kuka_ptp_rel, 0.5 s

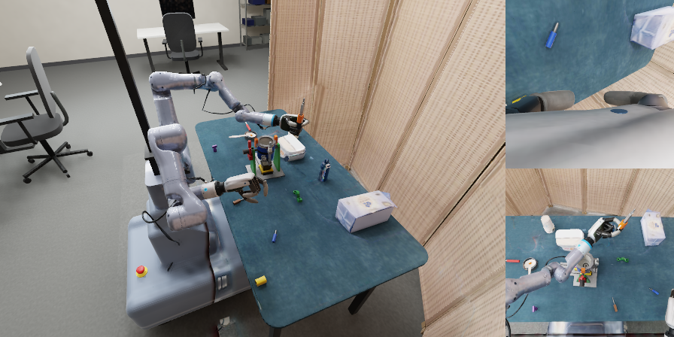R joints 0 -89 -7 -121 -99 119 -98, 274 -374 235, 57 -30 -77, 81 3 58, 30, tips -9 107 111, -24 135 134, -28 82 82, -48 88 81, -64 89 70. L joints -88 -95 -11 -59 46 45 -81, 535 -131 353, -24 -92 31, 97 -25 -1, 23, tips -17 108 104, -2 130 135, 8 89 66, 27 85 67, 45 85 61. Camera 66 -923 873, 24 73 -65, 95 -32 -1

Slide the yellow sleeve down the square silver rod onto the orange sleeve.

R: PTP_REL {A1 -10.39, A2 -7.87, A3 14.91, A4 0.24, A5 10.71, A6 -5.30, A7 5.81}
R: GRIP(38.8)
L: PTP_REL {A1 -0.47, A2 -1.35, A3 -0.03, A4 2.09, A5 -2.16, A6 -0.16, A7 1.94}
L: GRIP(0.0)
